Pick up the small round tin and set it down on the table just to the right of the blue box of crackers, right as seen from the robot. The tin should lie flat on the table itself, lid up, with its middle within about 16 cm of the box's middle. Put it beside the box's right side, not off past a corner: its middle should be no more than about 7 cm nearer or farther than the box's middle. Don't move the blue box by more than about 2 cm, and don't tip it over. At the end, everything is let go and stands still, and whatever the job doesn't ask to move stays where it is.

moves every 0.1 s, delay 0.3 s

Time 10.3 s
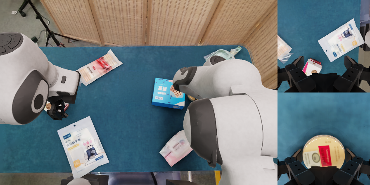C567 R577727340501600500500500400085e549579268 L437653302501600498493498400085e432564186

R499462489
R498451487
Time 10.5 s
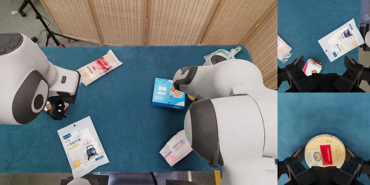C567 R577727341500600500500500400085e549579267 L437653302501600498493498400085e432564186

R501438485
R504429482
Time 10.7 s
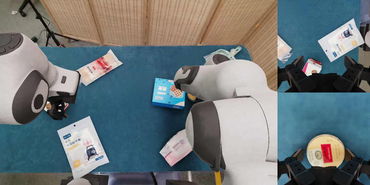C567 R577723341500600501499501400085e549577265 L437653302501600498493498400085e432564186

R508431480
R512437478
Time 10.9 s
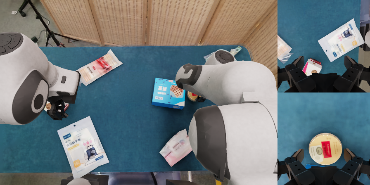C567 R577717341501600501500501400085e550573261 L437653302501600498493498400085e432564186

R510454479
R508468481
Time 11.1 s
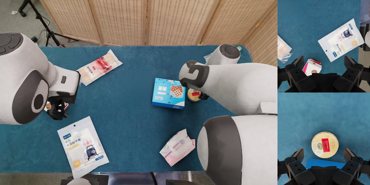C567 R578707340501600501500501400085e552568254 L437653302501600498493498400085e432564186

R503484485
R500495488498498498500
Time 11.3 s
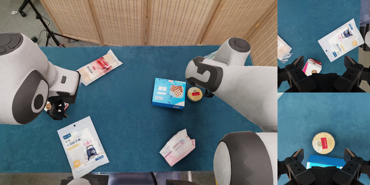C567 R580697339500600502500502400085e556564246 L437653302501600498493498400085e432564186

R499501491497498498500
R500503492497499498500
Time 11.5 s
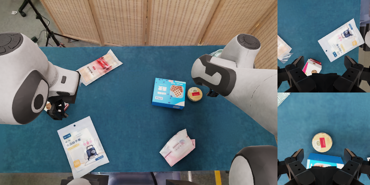C567 R582691337499600502499502400085e558562241 L437653302501600498493498400085e432564186

R501502493498499498500
R502502494498499498500
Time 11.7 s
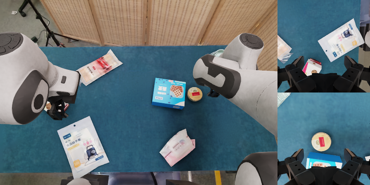C567 R582690337499600502499502400085e559561240 L437653302501600498493498400085e432564186

R502501495
R501500497
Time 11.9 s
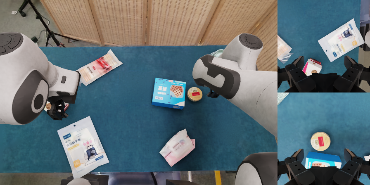C567 R581691336499600501500501400085e559561240 L437653302501600498493498400085e432564186

hold
hold
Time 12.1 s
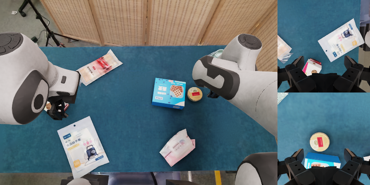C567 R581691335500600500500500400085e559561240 L437653302501600498493498400085e432564186

hold
hold
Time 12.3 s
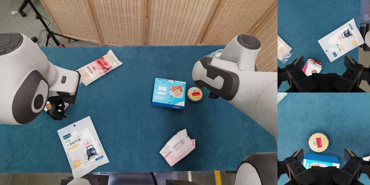C567 R582691335500600500501500400085e559561240 L437653302501600498493498400085e432564186

hold
hold
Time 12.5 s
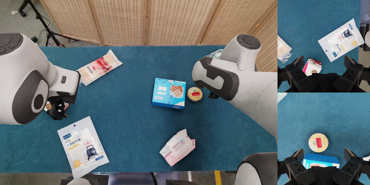C567 R582691335500600500501500400085e559561240 L437653302501600498493498400085e432564186

hold
hold
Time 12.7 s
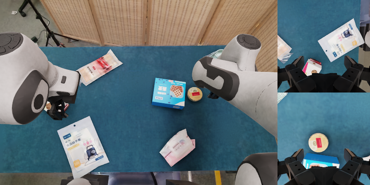C567 R582691335500600500501500400085e559561240 L437653302501600498493498400085e432564186

hold
hold
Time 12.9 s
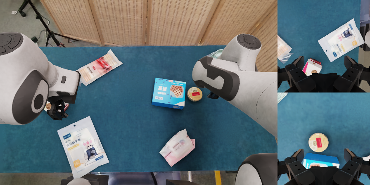C567 R582691335500600500501500400085e559561239 L437653302501600498493498400085e432564186

hold
hold
